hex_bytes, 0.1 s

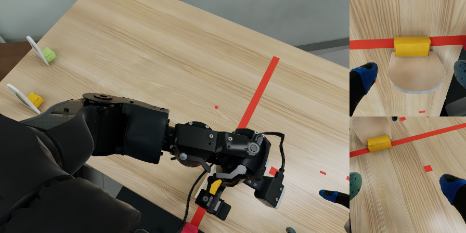R 253 554 52, -58 47 66, 75 0 66, 94. L 101 587 118, 0 100 1, -51 1 -86, 94. Camera 675, 0 91 41, 100 0 0

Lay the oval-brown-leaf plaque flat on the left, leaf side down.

80A8137D57F481081F0108068178027F28067FB000
